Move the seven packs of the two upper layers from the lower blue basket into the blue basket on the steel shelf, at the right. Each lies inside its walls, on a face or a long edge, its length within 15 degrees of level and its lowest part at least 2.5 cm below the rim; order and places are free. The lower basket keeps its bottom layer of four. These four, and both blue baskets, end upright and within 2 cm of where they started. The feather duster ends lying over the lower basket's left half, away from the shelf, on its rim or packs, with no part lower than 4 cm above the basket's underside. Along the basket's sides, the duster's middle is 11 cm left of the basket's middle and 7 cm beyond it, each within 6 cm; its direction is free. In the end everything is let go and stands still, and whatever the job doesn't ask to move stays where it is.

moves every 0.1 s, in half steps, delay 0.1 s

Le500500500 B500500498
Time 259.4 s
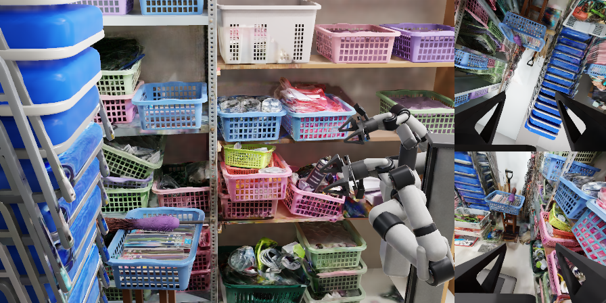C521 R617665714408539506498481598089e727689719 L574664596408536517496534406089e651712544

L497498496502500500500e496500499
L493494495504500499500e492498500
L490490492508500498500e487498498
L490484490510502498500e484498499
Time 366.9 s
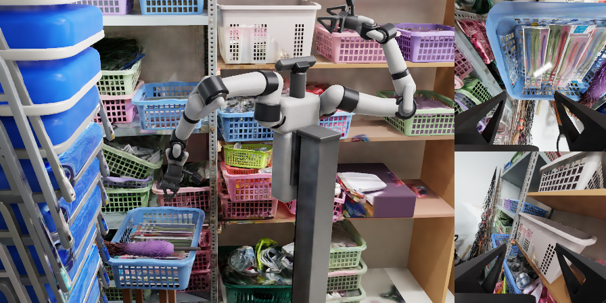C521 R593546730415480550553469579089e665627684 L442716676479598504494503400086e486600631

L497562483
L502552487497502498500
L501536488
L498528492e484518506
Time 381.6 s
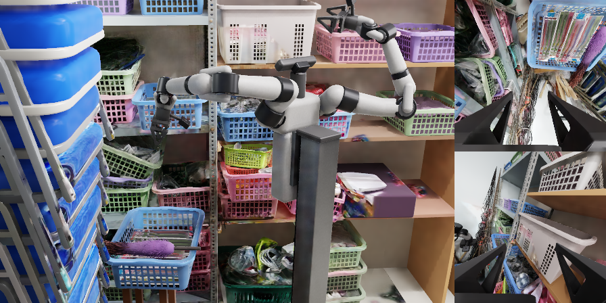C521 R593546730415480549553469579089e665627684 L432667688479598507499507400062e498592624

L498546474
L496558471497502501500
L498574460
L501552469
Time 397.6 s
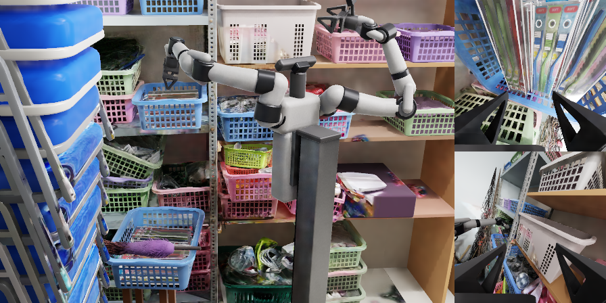C521 R593546730415480550553469579089e665627684 L435625773478593531506533406079e480589674

L494492443496500502500
L501498431494502501500
L502498422493502500500
L493492442
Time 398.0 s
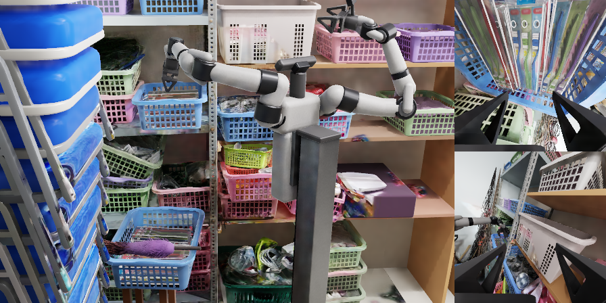C521 R593546730415480550553469579089e665627684 L435625761478593528505530405079e481587664

L497494443494500501500
L505500431493502500500
L503500420491502499500
L492494440
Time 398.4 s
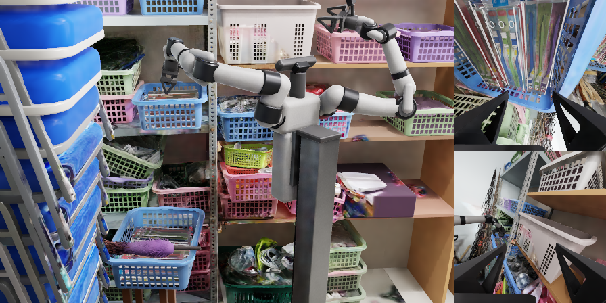C521 R593546730415480550553469579089e665627684 L435625749478594525504526404079e483586655

L497496443494498501500
L504500433493502500500
L505498421493502500500
L497494440
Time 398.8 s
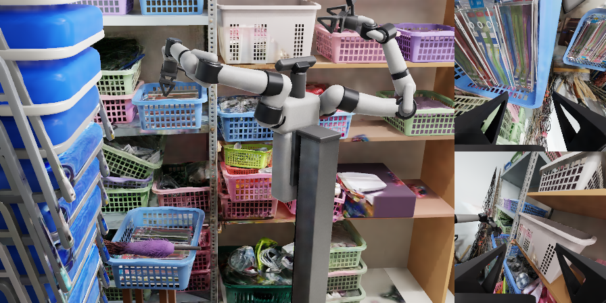C521 R593546730415480550553469579089e665627684 L435625738478595522504523403079e485586646

L500500442496500499500
L506502434493504500500
L502504417491502499500
L497498440
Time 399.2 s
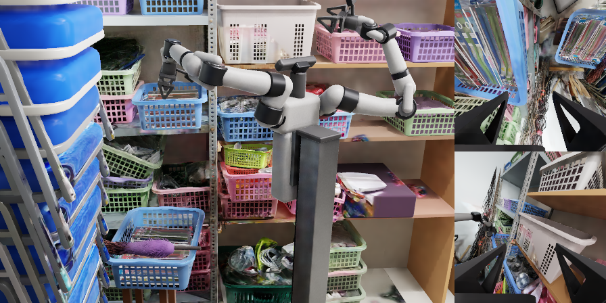C521 R593546730415480550553469579089e665627684 L436625725479596519502520402079e489586638

L500508447494498501500
L505520438493502500500
L504526423493502500500
L497514443
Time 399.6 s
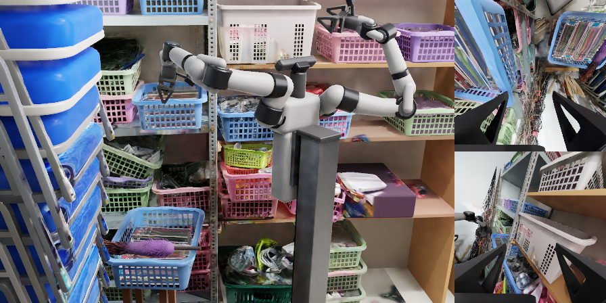C521 R593546730415480550553469579089e665627684 L437629714480597517502518402079e492588631

L498522453496500502500
L502538451494502501500
L501550438
L496528456
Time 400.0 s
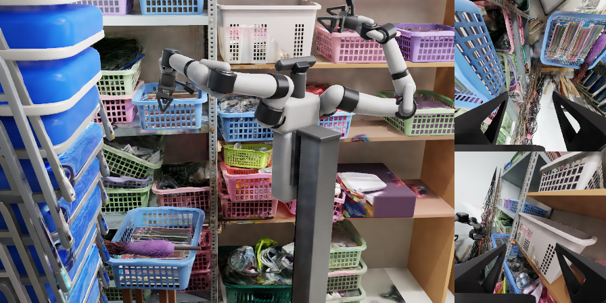C521 R593546730415480549553469579089e665627684 L437636704480597513502514401079e496590625

L499530466499500502500
L503546463496504502500
L504560452
L497538464
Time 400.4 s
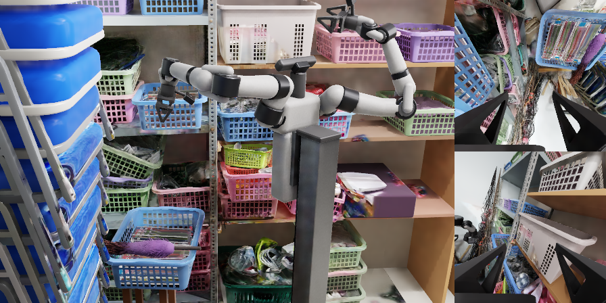C521 R593546730415480549553469579089e665627684 L437645697479597512501513401079e499592620

L500536468497500501500
L502552461
L504566452
L500542461
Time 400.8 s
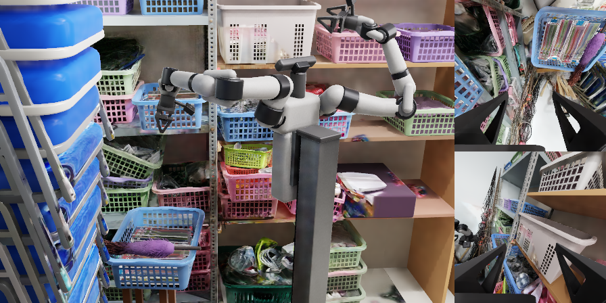C521 R593546730415480549553469579089e665627684 L437654690479597512501512401079e501594617

L502538468496500499500
L503550463
L503566452
L501544462497500498500
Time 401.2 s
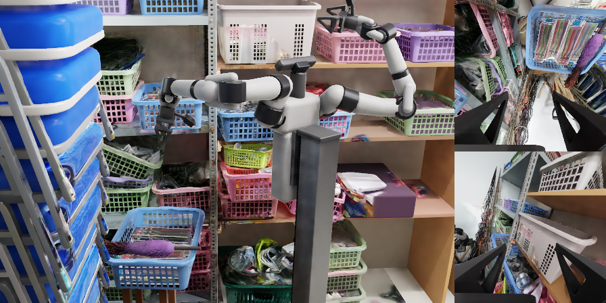C521 R593546730415480549553469579089e665627684 L437664683479597510501511401079e504596615

L502538468
L500550461497502501500
L504566447494502498500
L504544462
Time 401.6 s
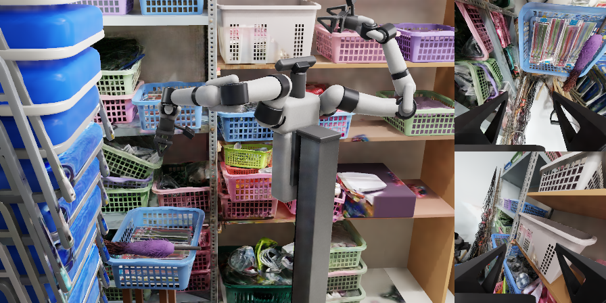C521 R593546730415480549553469579089e665627684 L438673676480597509500509400079e505598613

L501538467
L499550458497500501500
L502566446494498498500
L500542461
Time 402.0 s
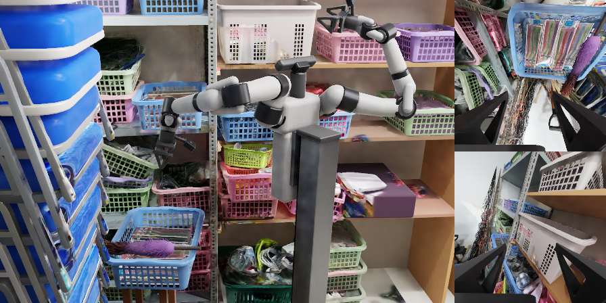C521 R593546730415480549553469579089e665627684 L438683670480598508499508400079e506598613

L497538464
L497550457497500501500
L502564443493500500500
L500540464
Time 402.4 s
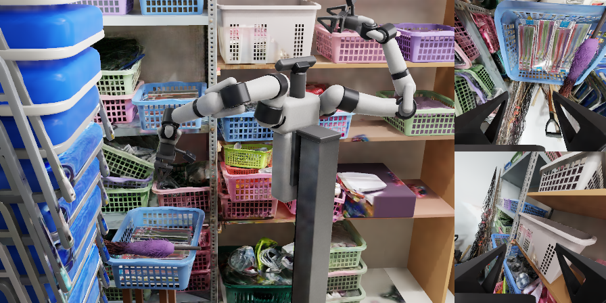C521 R593546730415480550553469579089e665627684 L438693662480598506499506400079e505599613

L500538468
L498550460
L502564446494500498500
L500542464494500498500
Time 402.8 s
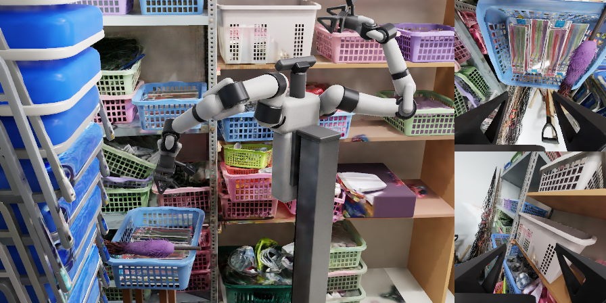C521 R593546730415480550553469579089e665627684 L439702655480598506500506400079e503599615

L498538470
L500550461497502501500
L505564446494502498500
L503542463494502498500
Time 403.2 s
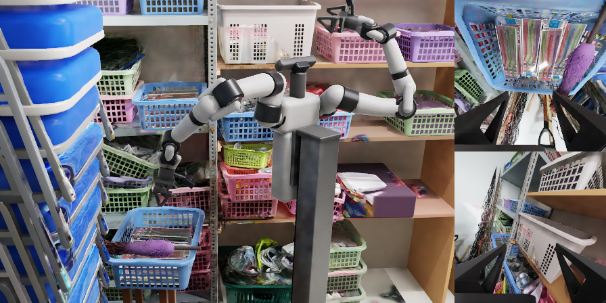C521 R593546730415480550553469579089e665627684 L439712648480598505499505400079e498599619

L500540468496502499505
L498552463497502501505
L507564447492502497500
L508544462494500498500
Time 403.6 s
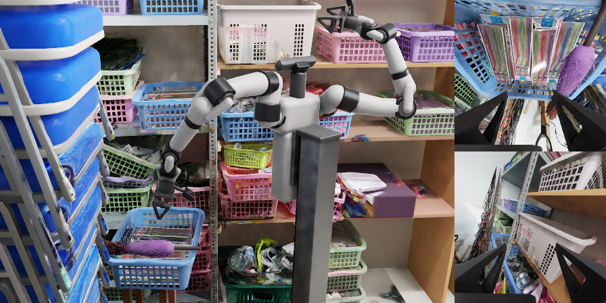C521 R593546730415480550553469579089e665627684 L438721641480598503498503400083e491600625

L496544478
L491552482498500499500
L496556481495502497500e456534530
L500546486e468532515
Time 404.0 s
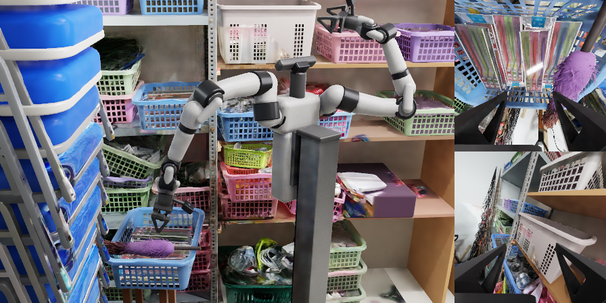C521 R593546730415480549553469579089e665627684 L436730639479598503499502400083e483604632

L507534471
L517532463494498494500
L497522486
L492520497
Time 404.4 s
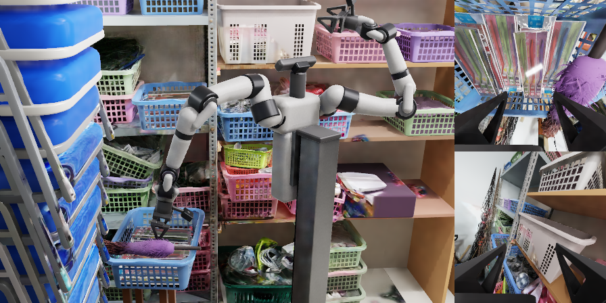C521 R593546730415480550553469579089e665627684 L436736636480598501498500400083e479609635

L495516504
L493514500
L492514497
L494514498
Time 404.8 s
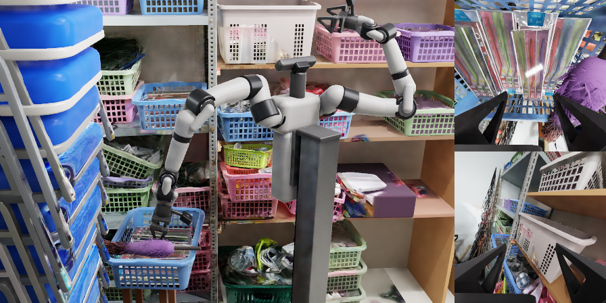C521 R593546730415480550553469579089e665627684 L435739636481598501498501400083e477612637

L496512499
L497506498
L497502498
L497500498
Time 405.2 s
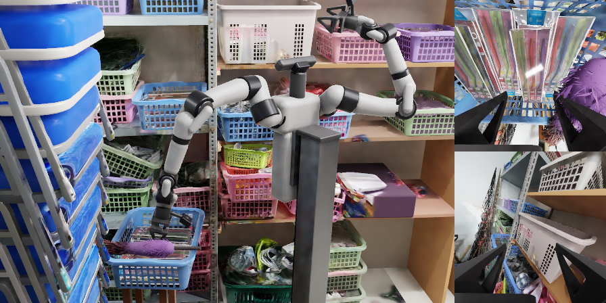C521 R593546730415480550553469579089e665627684 L435741636481598501498501400083e476613638

L496500499
L496500499
hold
hold
hold
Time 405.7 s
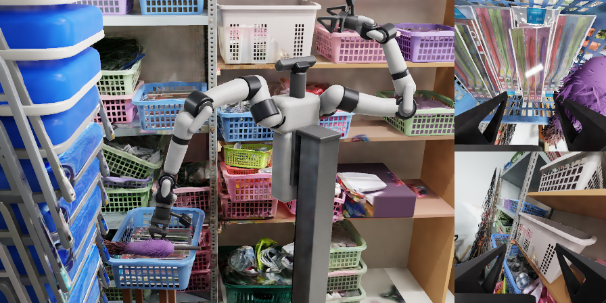C521 R593546730415480550553469579089e665627684 L435741636481598501498500400083e475615639

L489524498499498502500
L481548497500496500500
L486564500499496497506
L493566500499496497506
L497556498
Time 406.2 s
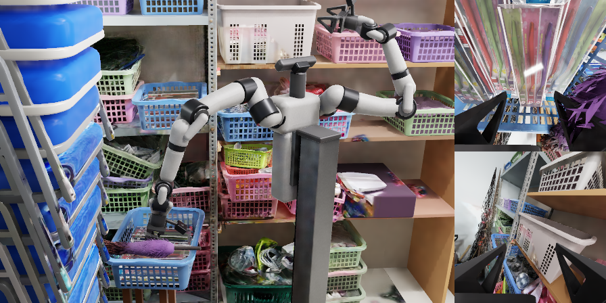C521 R593546730415480550553469579089e665627684 L430751636479598500502501400087e472624644

L501544496
L498534496
L497532498
L500520500499500497468
